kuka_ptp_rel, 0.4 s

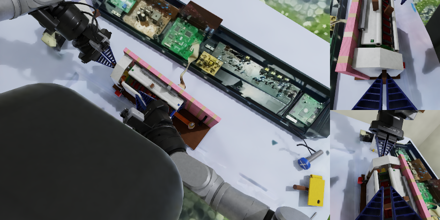R joints -40 -38 90 -105 49 27 -29, 267 100 172, 40 83 -39, 87 -21 45, 14. L joints -38 58 -62 -57 -45 -62 31, 313 234 119, -7 -73 -68, -100 10 0, 8. Camera 145 -71 989, 15 10 -98, 54 -84 0

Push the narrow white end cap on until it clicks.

R: GRIP(15.3)
L: PTP_REL {A1 0.01, A2 0.12, A3 -0.13, A4 -0.86, A5 -0.13, A6 0.60, A7 -0.53}
L: GRIP(0.0)
